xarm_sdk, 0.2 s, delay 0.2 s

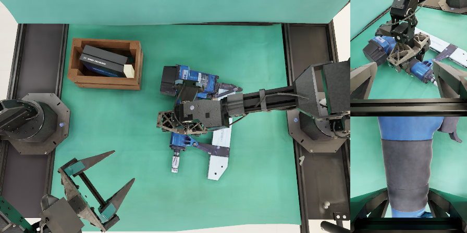R -18 -3 25, -1 5 -100, -14 -99 -5, 50. L -141 134 271, 60 -74 -31, -80 -58 -17, 69. Camera -132 21 781, 20 -1 -98, -1 -100 1
right.set_servo_cartesian([-17.6, -3.5, 25.3, -177.1, 1.2, -8.1])
right.set_gripper_position(621)
left.set_servo_cartesian([-141.4, 134.5, 270.6, -151.7, -69.2, -80.8])
left.set_gripper_position(850)

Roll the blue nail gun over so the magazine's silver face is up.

right.set_servo_cartesian([-94.8, 14.4, 58.6, -174.6, 6.1, -7.9])
right.set_gripper_position(102)
left.set_servo_cartesian([-141.4, 134.5, 270.6, -151.4, -69.2, -81.1])
